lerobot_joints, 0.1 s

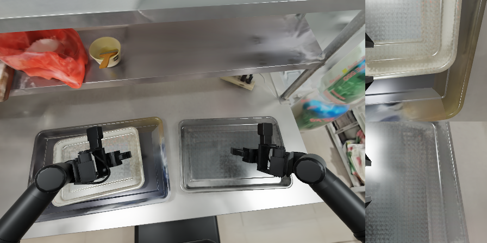R joints 12 -69 2 -118 -110 44 -28, 375 -290 100, 43 34 -84, 3 -93 -36, 36. L joints -16 59 -29 -117 122 41 52, 393 191 104, 35 -34 -87, 3 -93 37, 35. Camera 181 -16 909, 40 -6 -92, -9 -100 2
{"right_j1.pos": 12.5, "right_j2.pos": -69.3, "right_j3.pos": 1.8, "right_j4.pos": -117.6, "right_j5.pos": -109.9, "right_j6.pos": 43.5, "right_j7.pos": -28.2, "right_grip.pos": 34, "left_j1.pos": -16.2, "left_j2.pos": 59.3, "left_j3.pos": -28.6, "left_j4.pos": -116.7, "left_j5.pos": 122.3, "left_j6.pos": 41.4, "left_j7.pos": 52.0, "left_grip.pos": 33}

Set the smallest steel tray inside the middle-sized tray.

{"right_j1.pos": 5.1, "right_j2.pos": -65.1, "right_j3.pos": 8.5, "right_j4.pos": -119.5, "right_j5.pos": -112.0, "right_j6.pos": 44.3, "right_j7.pos": -35.2, "right_grip.pos": 34, "left_j1.pos": -13.4, "left_j2.pos": 64.3, "left_j3.pos": -25.7, "left_j4.pos": -115.6, "left_j5.pos": 122.2, "left_j6.pos": 42.0, "left_j7.pos": 46.3, "left_grip.pos": 34}
